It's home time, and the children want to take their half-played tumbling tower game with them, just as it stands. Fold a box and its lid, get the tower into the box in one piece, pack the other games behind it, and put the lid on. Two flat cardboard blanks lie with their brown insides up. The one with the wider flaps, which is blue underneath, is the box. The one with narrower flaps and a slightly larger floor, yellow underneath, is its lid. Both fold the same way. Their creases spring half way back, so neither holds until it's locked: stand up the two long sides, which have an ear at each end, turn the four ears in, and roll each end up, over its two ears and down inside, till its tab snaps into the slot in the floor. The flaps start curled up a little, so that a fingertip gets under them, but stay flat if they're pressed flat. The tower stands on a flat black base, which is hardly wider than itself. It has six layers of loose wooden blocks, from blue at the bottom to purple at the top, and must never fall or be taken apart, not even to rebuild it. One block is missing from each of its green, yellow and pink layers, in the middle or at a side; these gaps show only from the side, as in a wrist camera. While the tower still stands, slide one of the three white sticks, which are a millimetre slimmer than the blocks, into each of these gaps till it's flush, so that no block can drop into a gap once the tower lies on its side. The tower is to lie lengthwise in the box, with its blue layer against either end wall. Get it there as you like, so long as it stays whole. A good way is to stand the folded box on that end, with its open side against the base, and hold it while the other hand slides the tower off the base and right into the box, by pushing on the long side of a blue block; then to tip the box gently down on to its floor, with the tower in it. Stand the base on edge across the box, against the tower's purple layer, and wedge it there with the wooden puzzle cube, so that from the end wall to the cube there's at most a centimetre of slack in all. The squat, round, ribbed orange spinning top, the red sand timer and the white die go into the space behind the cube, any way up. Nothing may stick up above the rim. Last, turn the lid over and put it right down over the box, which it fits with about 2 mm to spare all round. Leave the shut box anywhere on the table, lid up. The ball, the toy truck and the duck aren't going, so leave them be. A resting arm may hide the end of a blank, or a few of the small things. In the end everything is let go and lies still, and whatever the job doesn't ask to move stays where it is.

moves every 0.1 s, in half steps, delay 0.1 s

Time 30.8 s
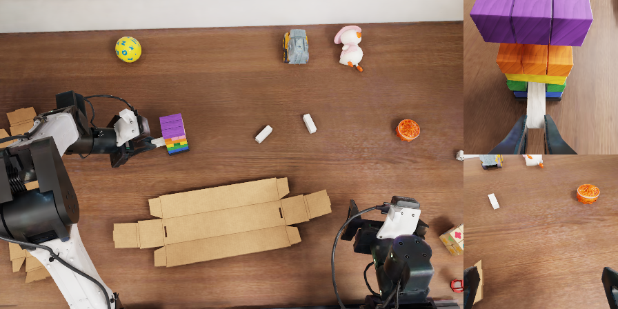C568 R573698301509549587599505487100 L454716340578559522526501404014

L510504502
L510504502
L511504500
L511504500
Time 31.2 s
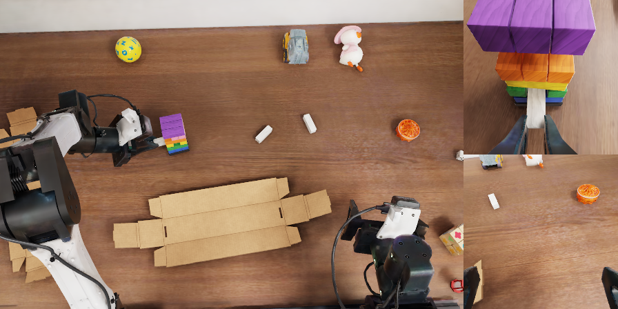C568 R573698301509549587599505487100 L456716341578559522526501403014

L513504501
L513504501
L513504501
L506504501
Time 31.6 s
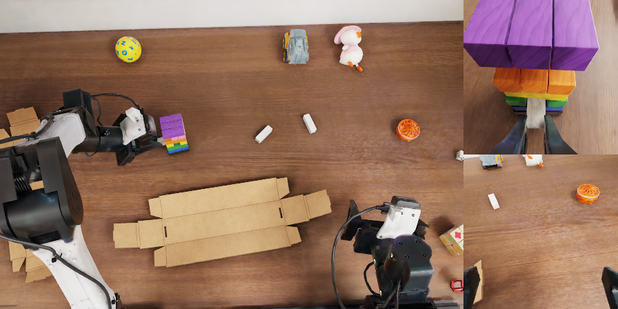C568 R573698301509549587599505487100 L458716341578559522526502403014

L503506499
L498506499
L498506499
L498504499
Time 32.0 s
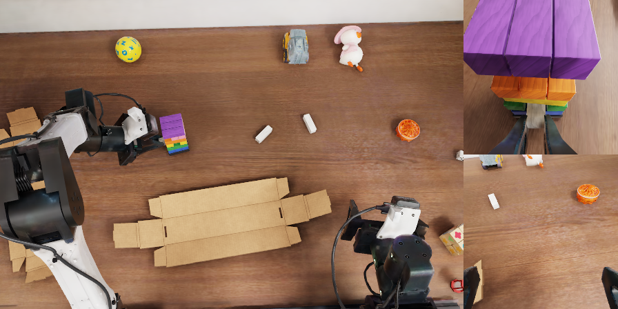C568 R573698301509549587599505487100 L459716341578559522526501403014

L498506499
L498504499
L498506499
L498504499
L498504499
L498504499
L498504499
L498504499
L498504499
L500504500
L498504499
L498504499
L498504499
L500504500
L500504500
L500504500
L498504499
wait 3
L500504500500500500525
L500504500500500500525
L503500499501500498513
L504496500
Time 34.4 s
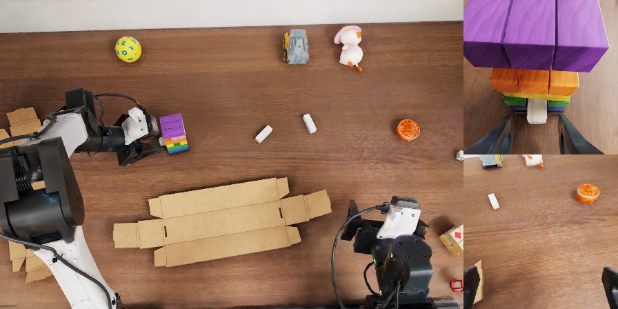C568 R573698301509549587599505487100 L458717341576561522526501404038

L504494500501500494500
L506492501501500494500
L505492502501500494500
L504494502
L504494502
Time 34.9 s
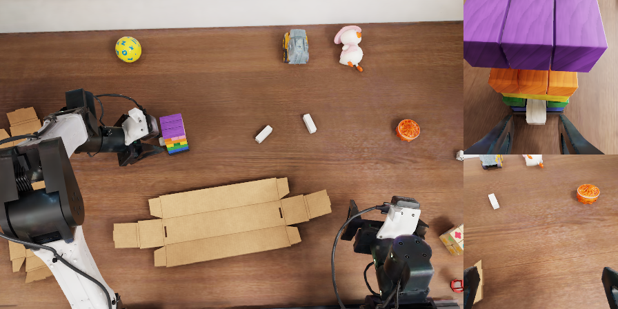C568 R573698301509549587599505487100 L458716341577560522526501404038

hold
hold
hold
L487502499
